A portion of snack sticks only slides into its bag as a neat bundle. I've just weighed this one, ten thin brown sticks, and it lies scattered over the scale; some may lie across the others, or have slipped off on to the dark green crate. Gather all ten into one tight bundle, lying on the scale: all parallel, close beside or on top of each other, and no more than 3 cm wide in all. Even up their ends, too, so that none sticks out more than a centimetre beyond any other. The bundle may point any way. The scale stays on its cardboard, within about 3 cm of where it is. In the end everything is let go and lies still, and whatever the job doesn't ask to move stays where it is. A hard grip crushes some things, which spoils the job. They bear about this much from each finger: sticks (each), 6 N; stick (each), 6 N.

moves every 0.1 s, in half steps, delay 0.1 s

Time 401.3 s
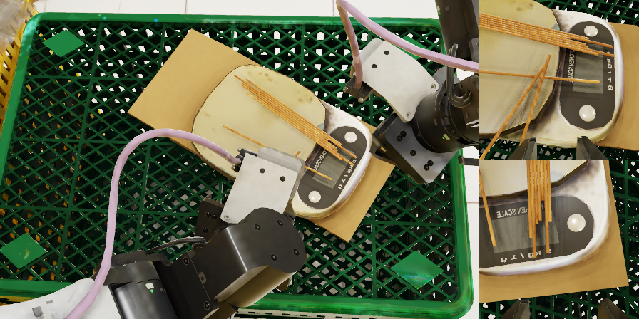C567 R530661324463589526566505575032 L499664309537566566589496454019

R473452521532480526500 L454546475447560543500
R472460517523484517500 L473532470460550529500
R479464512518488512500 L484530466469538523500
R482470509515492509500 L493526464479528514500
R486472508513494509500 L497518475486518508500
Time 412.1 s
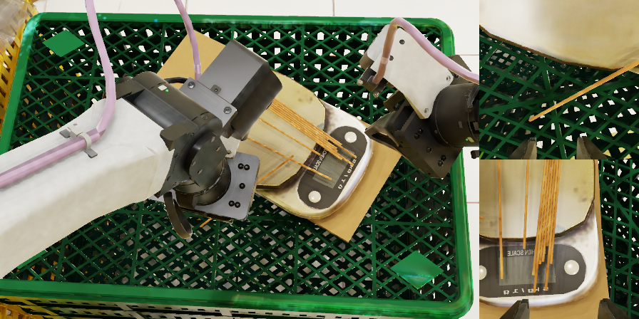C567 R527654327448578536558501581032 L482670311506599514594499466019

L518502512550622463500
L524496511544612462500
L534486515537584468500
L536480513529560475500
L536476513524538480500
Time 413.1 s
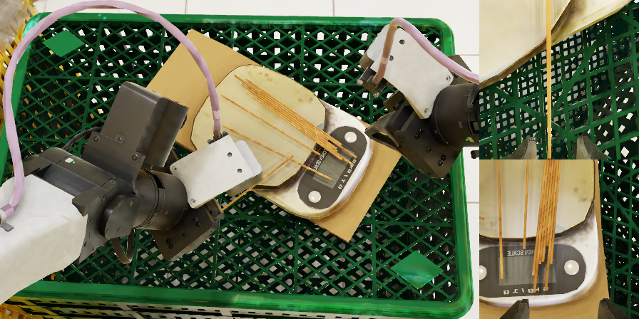C567 R527654327448578536558501581032 L482673310541589521547499412019

L504496503
hold
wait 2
L502506502
L504510503
L509522508500502500500
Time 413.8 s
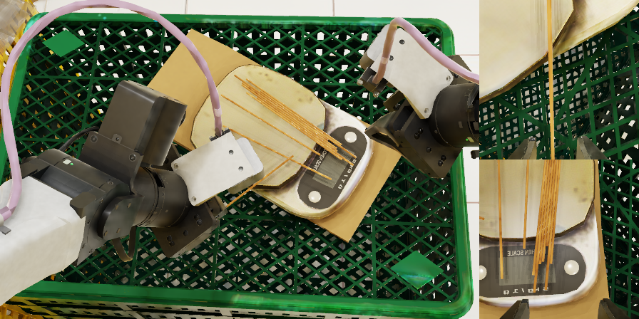C567 R527654327448578536558501581032 L483672310543588522546500411019

L511534508
L513542507
L517538507
L517528509
L515524507
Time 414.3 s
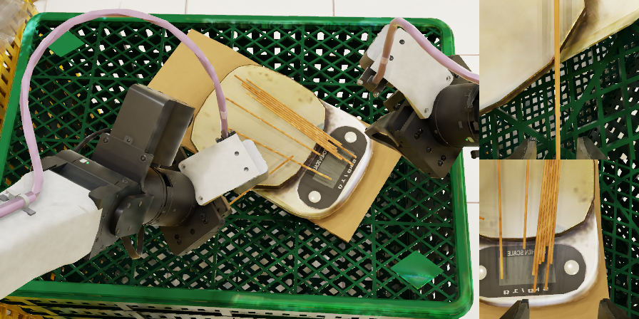C567 R527654327448578536558501581032 L484677312543588521546499411019

L509516504
L506514501
L504512499
L503512496
L501512494
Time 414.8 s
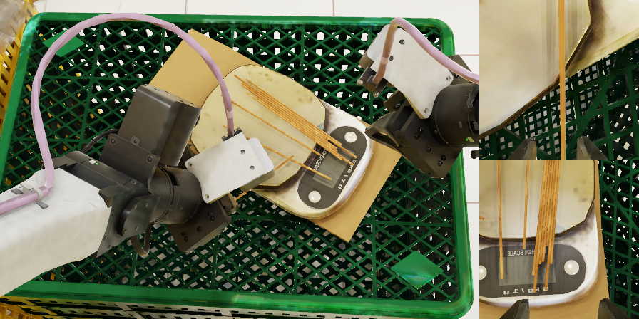C567 R527654327448578536558501581032 L486678313544587523545500411019

L501512494495500503500
L499510496
L498506498
hold
hold
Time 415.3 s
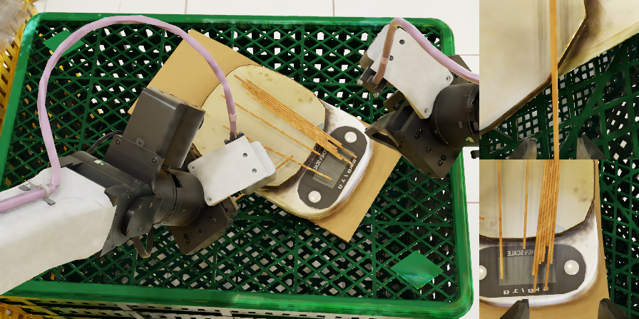C567 R527654327448578536558501581032 L486680312543588521545499411019

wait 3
L500500502500498502486
L500500502500498502486
L500500500500500502494
hold
hold
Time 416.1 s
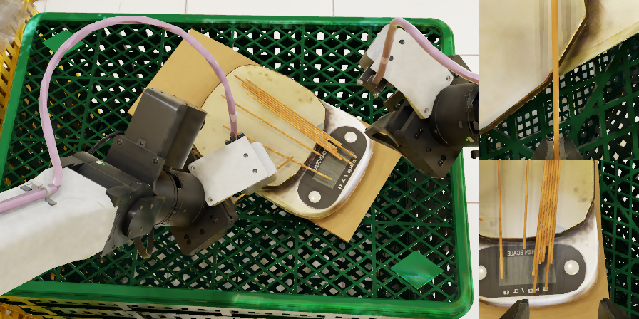C567 R527654327448578536558501581032 L486680312542588521546499411002

hold
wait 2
L498494502
L496488499
L494474501500498502500
L493460503499494504500
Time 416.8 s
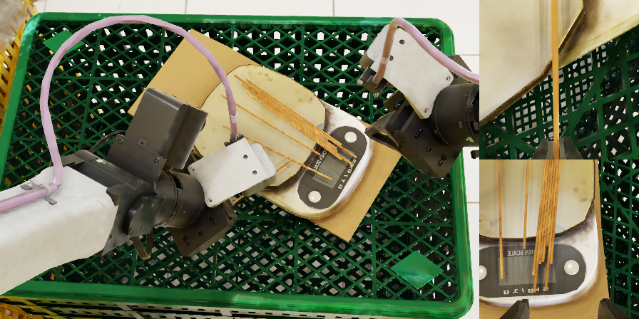C567 R527654327448578536558501581032 L485680311541589519546498411002

L496442509495484517500
L500436512486476528500
L498438510476466540500
L487450504464458548500
L478472496458438547500
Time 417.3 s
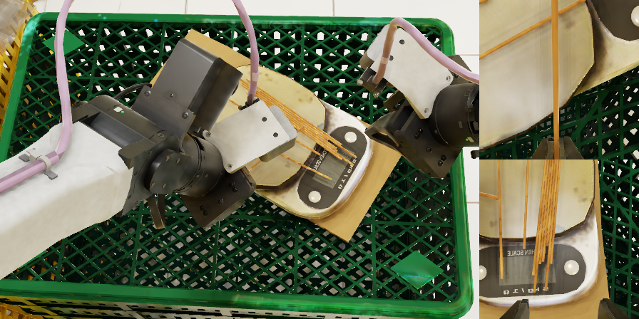C567 R527654327448578536558501581032 L490666317526595518556500417002

L473482491459424541500
L475492493466400530500
L481496502472384519500
L488500510479370512500
L497502518484364509500
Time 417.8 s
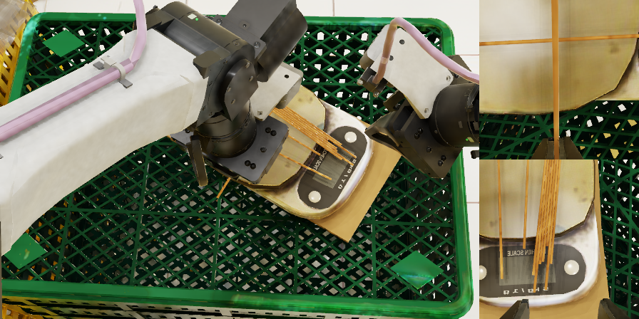C567 R527654327448578536558501581032 L490664320506600506588498453002

L502502521487360506500
L505502525489358504500
L514502525491360502500
L522504525491362502500
L530508524493372503500
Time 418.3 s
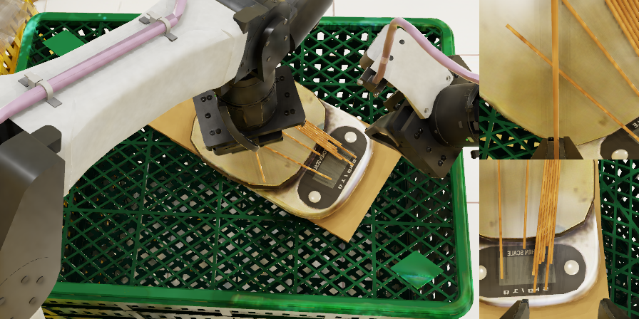C567 R527654327448578536558501581032 L494664326502600502595498531002

L535510519493382503500
L527510509493410503500
L516506499493436503500
L502504492493460503500
L494502491493476503500
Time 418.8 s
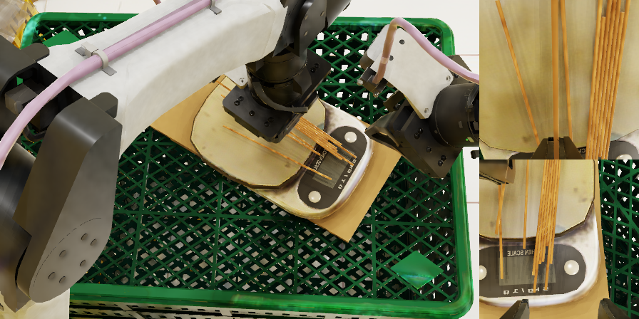C567 R527654327448578536558501581032 L501665332501600502561497580002

L492504490493488503500
L492504490493492503500
L494504491493496503500
L494504491493496503500
L494504491495498503500
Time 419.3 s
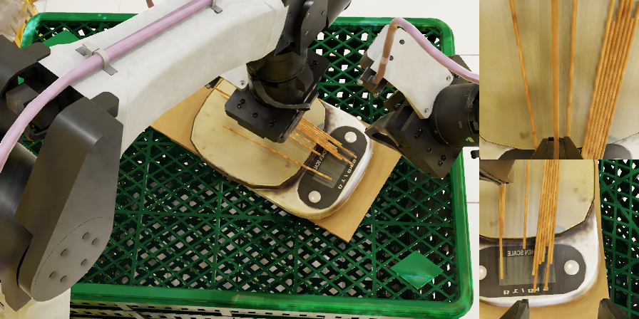C567 R527654327448578536558501581032 L501665331501600501557498582002

L495502493
L496502497
hold
hold
hold
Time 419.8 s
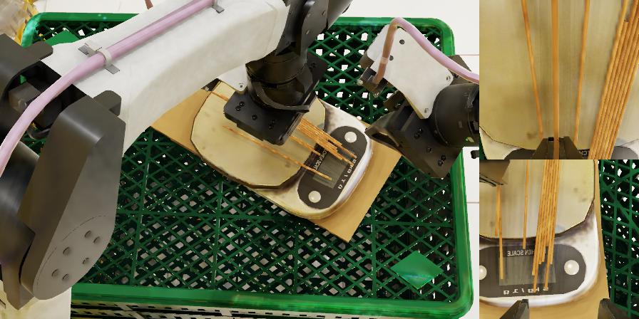C567 R527654327448578536558501581032 L500666330500600500556501583002

hold
L500508500
L500516500
L500530500500498500500
L502542500
L500546500
L502542500
L504528503502498498508
L504518503502498498508
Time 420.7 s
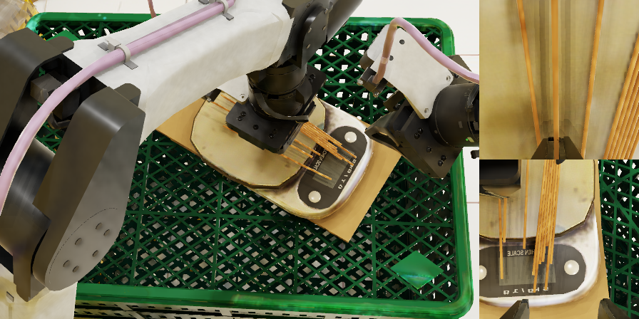C567 R527654327448578536558501581032 L500672330499600499555502583003

L502512502502500498505
L500512500
L498510498
L498506498
L498486498
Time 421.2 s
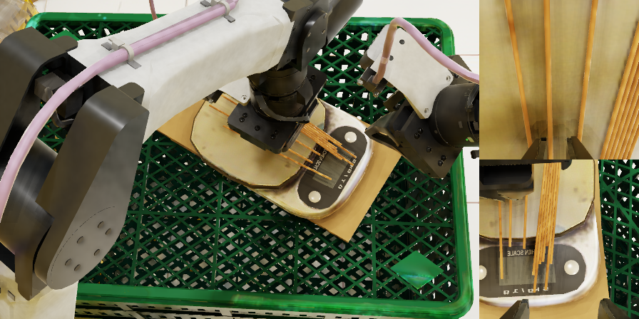C567 R527654327448578536558501581032 L501673331500600500555501584009

L500466498
L488444489500510500500
L477424483502522498500
L455424461506550501491
L440428442512574502491
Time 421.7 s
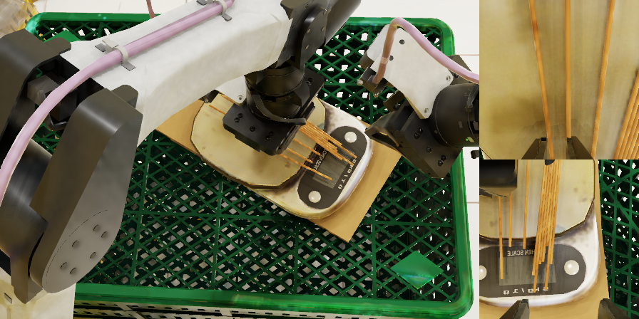C567 R527654327448578536558501581032 L498668328499600498561502579001

L441448424526594515500
L456464422540608524500
L493474431564614525500
L516476448582614520500
L550482475602600510500
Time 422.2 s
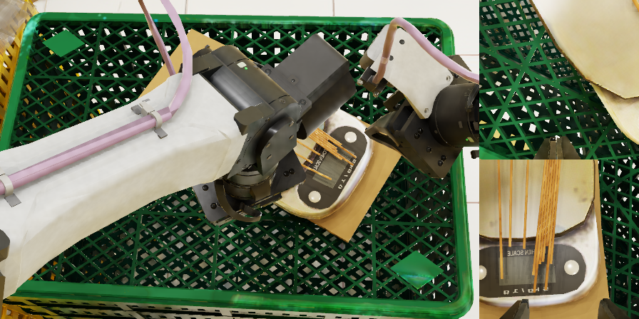C567 R527654327448578536558501581032 L490664308492598516594502533000

L580482497615588498500
L610486511624574481500
L629478519627566465500
L623460526613550455500
L619444527595538449500
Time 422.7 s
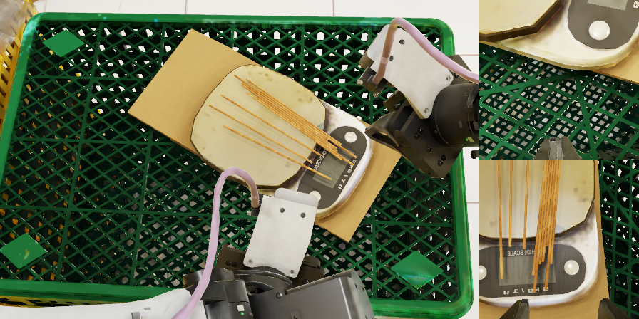C567 R527654327448578536558501581032 L502673297520570569594506467000

L593434526570522454500
L569430522550512461500
R489506504495500493540 L550428518533504468500
R478510508490500486540 L531438516521498474500
R449518521479502470529 L516454511516498483500
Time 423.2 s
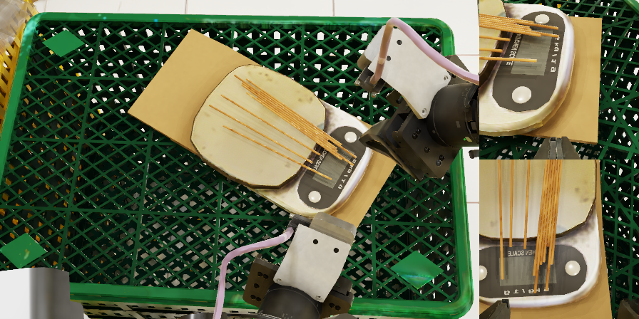C567 R525655327449579535557501582060 L512670300537547580591502458000

R433526530470506457509 L511466508511498488500
R422534536462510444500 L505472507510498490500
R426544533458514435500 L505476505508498491500
R440546525456516432500 L504482503505498493500
R452544517456516432500 L504486501
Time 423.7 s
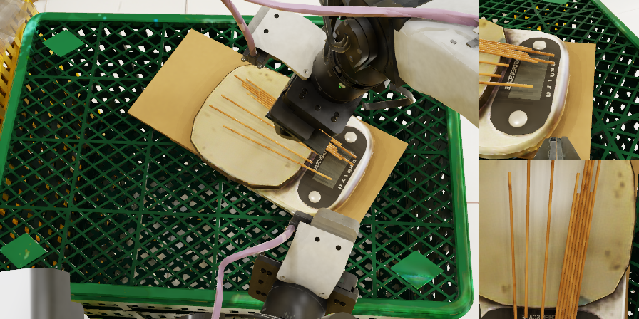C567 R502660337474595515553501585079 L514666301538540583591500458000

R484534501464516444500 L502492500
R507524487470514454500 L502494500
R530514471478512467500
R533506476484508477500
R528506479491506484500
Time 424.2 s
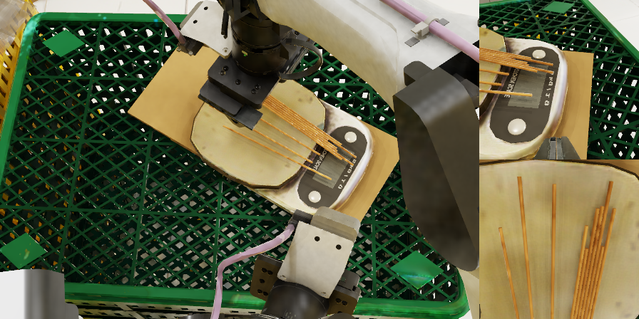C567 R495664340495600503557500582079 L514665301539539584591498459000

R521506486492504488500
R516506489496504491500
R514506490495502493500
R510506492495502493500
R507506493
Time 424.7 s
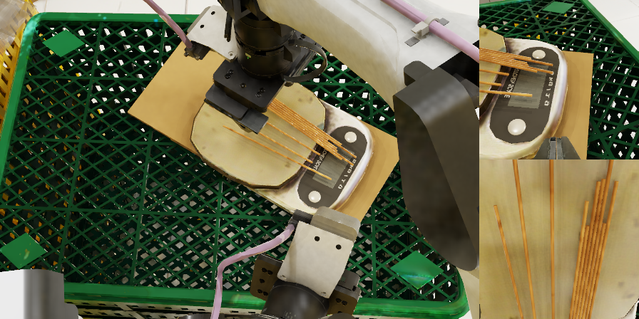C567 R498664339500600500558500581079 L514665301539539584591498459000

R505504497
hold
hold
R498498502
hold
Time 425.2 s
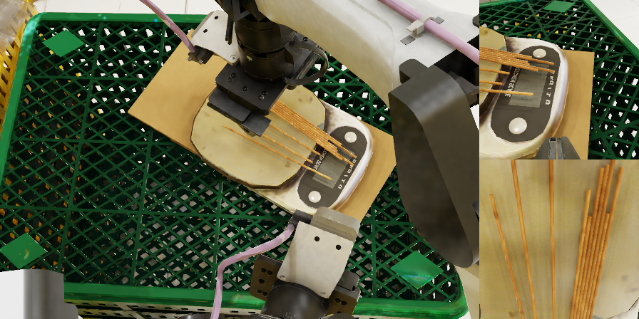C567 R498665338502600499559500581079 L514665301538539584591499459000

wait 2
R498508500
R496516499
R494532497
R495548493
R500554492
R499550496
R498538502
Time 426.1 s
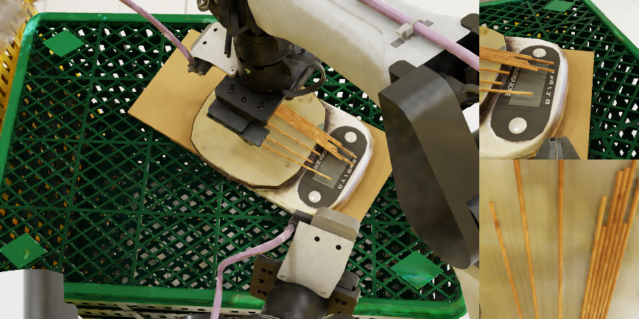C567 R498670337502600498558500581079 L514665301539539583591499459000

R498532502
R500524500
R500520498
R502518498
R503516496
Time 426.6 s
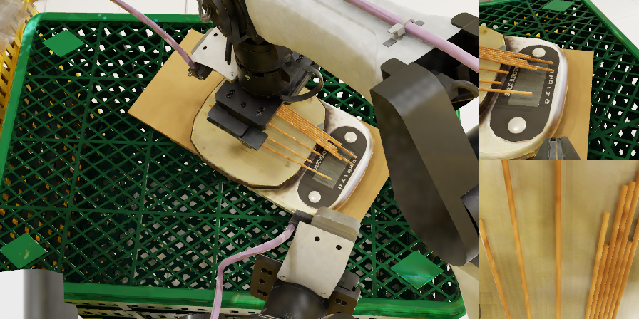C567 R497672338501600500559500581079 L514665301539540583591499458000

R503516494
R503516494
R503514494
R500508498
hold
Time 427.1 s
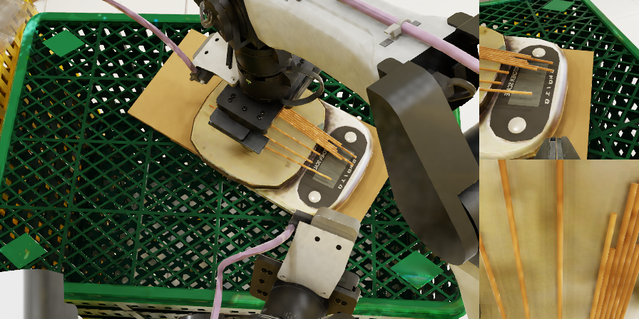C567 R498675337502600499559500581079 L514665301539540583591499458000

hold
hold
hold
R500498498500500502491
R500498498500500502491
R500500498500500502486
